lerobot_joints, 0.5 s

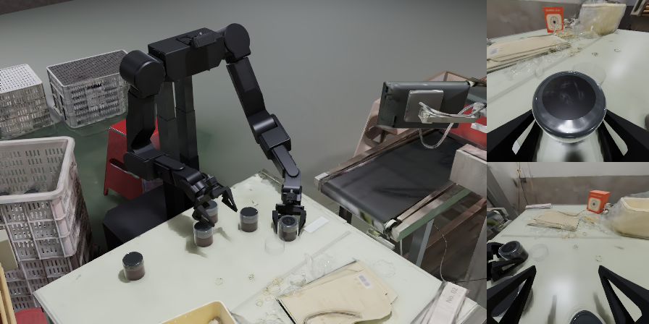R joints 4 4 -1 -106 -6 2 34, 440 -218 141, 92 4 -38, 3 -100 -3, 99. L joints 29 -3 -25 46 3 -32 0, 548 -16 22, 59 -72 -37, -77 -63 0, 73. Camera 1447 -1054 1251, -61 56 -56, 68 74 0
{"right_j1.pos": 4.2, "right_j2.pos": 4.2, "right_j3.pos": -0.8, "right_j4.pos": -105.6, "right_j5.pos": -6.2, "right_j6.pos": 1.8, "right_j7.pos": 33.5, "right_grip.pos": 99, "left_j1.pos": 28.9, "left_j2.pos": -3.3, "left_j3.pos": -25.2, "left_j4.pos": 45.6, "left_j5.pos": 3.4, "left_j6.pos": -32.0, "left_j7.pos": -0.1, "left_grip.pos": 73}

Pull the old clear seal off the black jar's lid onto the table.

{"right_j1.pos": 7.8, "right_j2.pos": 12.1, "right_j3.pos": 1.9, "right_j4.pos": -109.9, "right_j5.pos": -15.2, "right_j6.pos": 13.8, "right_j7.pos": 36.5, "right_grip.pos": 99, "left_j1.pos": 25.7, "left_j2.pos": -5.5, "left_j3.pos": -24.5, "left_j4.pos": 52.9, "left_j5.pos": 5.5, "left_j6.pos": -34.7, "left_j7.pos": -4.2, "left_grip.pos": 54}
